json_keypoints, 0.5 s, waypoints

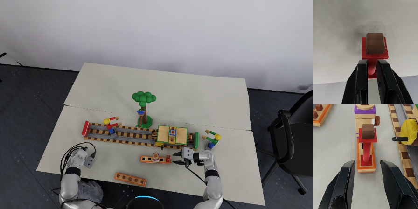R 309 -108 64, 0 88 -47, 100 0 -1, 30. L 287 415 29, 19 47 -86, -92 38 0, 9. Camera 49 -21 1073, 49 3 -87, 9 -100 1
{"right": {"points": [309.7, -213.7, 120.1, 284.6, -107.6, 64.1, 334.4, -107.7, 63.6]}, "left": {"points": [263.5, 358.0, 132.6, 273.3, 420.2, 29.4, 300.4, 409.0, 29.4]}}

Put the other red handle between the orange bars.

{"right": {"points": [309.4, -213.1, 119.6, 284.1, -107.1, 63.5, 333.8, -107.1, 63.1]}, "left": {"points": [277.4, 327.3, 187.5, 282.4, 351.0, 69.5, 301.3, 344.7, 70.7]}}
